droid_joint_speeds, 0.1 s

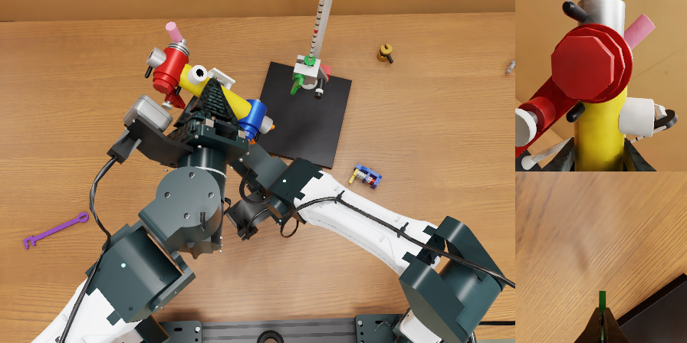R joints 48 102 69 -43 8 -82, 272 7 86, 26 8 -96, 76 59 26, 3. L joints -48 60 67 -12 -44 -58, 301 94 447, 100 -7 -7, 1 -58 82, 28. Camera 34 43 928, 32 -1 -95, -3 -100 0

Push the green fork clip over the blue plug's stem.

[-0.29, -0.16, 0.01, 0.02, -0.46, 0.27, 1.00, 0.00, 0.00, 0.00, 0.00, 0.00, 0.00, 1.00]
